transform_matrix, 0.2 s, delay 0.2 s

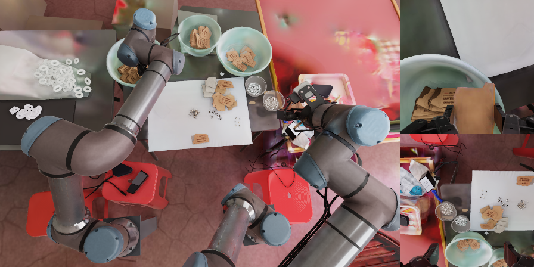R 373 -357 433, 49 0 -87, -1 100 0, 88. L 739 170 173, 5 20 -98, -96 28 1, 57. Camera 108 -6 1108, 29 -6 -95, -8 -100 4
right matrix: -0.874 -0.011 0.486 0.373 -0.010 1.000 0.004 -0.357 -0.486 -0.002 -0.874 0.433; gripper: 0.088
left matrix: -0.277 -0.960 0.048 0.739 -0.939 0.281 0.196 0.170 -0.201 0.010 -0.979 0.173; gripper: 0.057

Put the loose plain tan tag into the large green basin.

right matrix: -0.874 -0.011 0.486 0.373 -0.011 1.000 0.004 -0.357 -0.486 -0.002 -0.874 0.433
left matrix: -0.208 -0.975 0.076 0.821 -0.917 0.222 0.331 0.162 -0.340 -0.001 -0.940 0.043; gripper: 0.047
